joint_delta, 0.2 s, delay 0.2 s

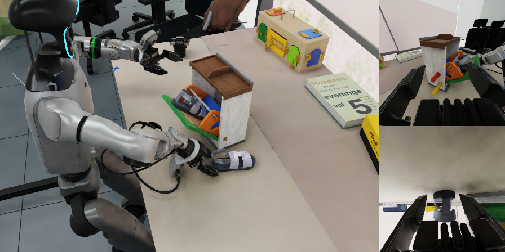R joints -83 -48 111 -4 -56 15 43, 367 -108 15, 69 -3 -72, 3 100 0, 63. L joints 5 69 -1 -15 -67 -5 -31, 301 167 183, 72 -69 1, -69 -72 0, 79. Camera 159 -756 767, 16 73 -67, 98 -21 0

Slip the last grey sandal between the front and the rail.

R502518495556518478472501 L500500500500500500500501
